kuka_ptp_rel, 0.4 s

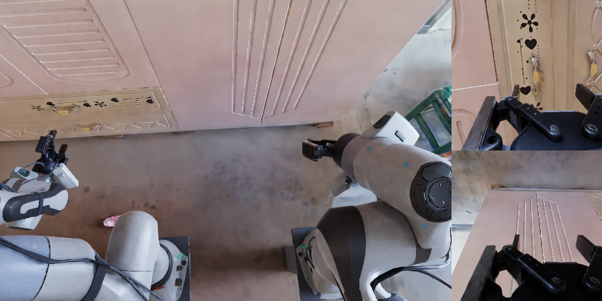R joints 6 -87 11 -164 7 108 8, 247 -202 805, 50 1 -86, -1 100 0, 88. L joints 81 39 -21 -128 -103 121 80, 458 641 436, 96 -12 -25, -25 5 -97, 88. Camera 31 47 1445, 31 -1 -95, -7 -100 -1

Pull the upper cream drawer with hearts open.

L: PTP_REL {A1 3.63, A2 1.94, A3 -3.62, A4 0.58, A5 -3.60, A6 0.57, A7 3.68}
